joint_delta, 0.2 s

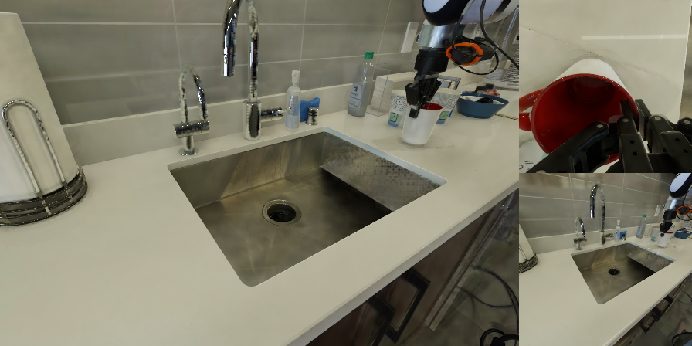R joints 7 10 -23 -129 4 138 -19, 516 -146 102, -1 -2 -100, -3 100 -2, 6. Camera 117 606 329, 73 -44 -52, -51 -86 2

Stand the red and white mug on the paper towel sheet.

R494503504495521519478494
